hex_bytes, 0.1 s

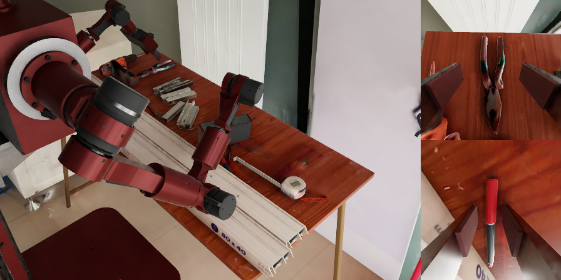R 45 854 995, -3 100 7, 94 0 35, 31. L -243 792 1602, 41 84 37, 68 -1 -74, 75. Camera 873, 0 62 79, 100 0 0

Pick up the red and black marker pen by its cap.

8058057F37FA808800FFF8407FD79C8007F5800333
